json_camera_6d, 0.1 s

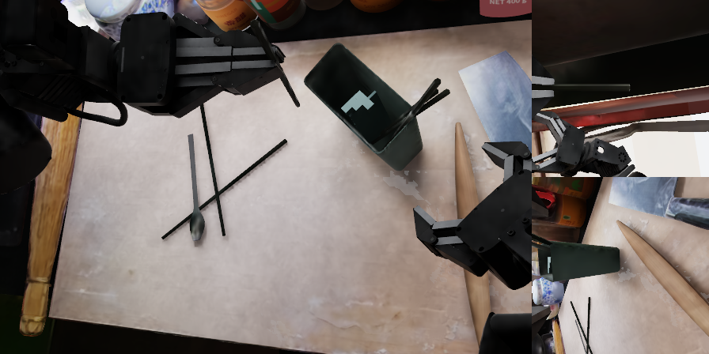R 187 8 548, -21 -36 91, -71 69 11, 81. L -2 -97 473, 96 1 -27, -4 99 -9, 5. Camera 735, -37 -25 -89
{"right": {"position": [0.187, 0.008, 0.548], "rotation": [0.670, 0.623, 0.404, -0.712, 0.693, 0.113], "gripper": 0.081}, "left": {"position": [-0.002, -0.097, 0.473], "rotation": [-0.267, -0.101, -0.958, -0.041, 0.995, -0.093], "gripper": 0.005}}

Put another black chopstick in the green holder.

{"right": {"position": [0.187, 0.008, 0.548], "rotation": [0.669, 0.623, 0.405, -0.713, 0.692, 0.114], "gripper": 0.082}, "left": {"position": [0.020, -0.096, 0.462], "rotation": [-0.267, -0.101, -0.958, -0.041, 0.995, -0.094], "gripper": 0.000}}
